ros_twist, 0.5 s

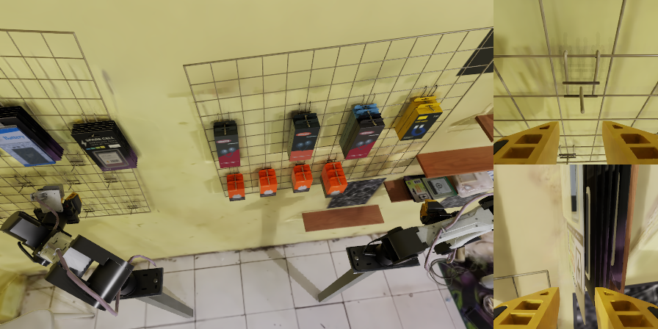R 207 -704 62, 98 -8 -19, -19 0 -98, 24. L 252 563 340, 94 6 -34, 2 -99 -12, 30. Camera -192 29 1144, 52 -3 -85, -10 -99 -2

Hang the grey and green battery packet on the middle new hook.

right_twist: {linear: {x: 0.021, y: 0.000, z: -0.008}, angular: {x: 0.00, y: -0.03, z: 0.00}}
right_gripper: {position: 0.024}
left_twist: {linear: {x: -0.009, y: 0.000, z: 0.003}, angular: {x: -0.01, y: 0.01, z: 0.01}}
left_gripper: {position: 0.030}
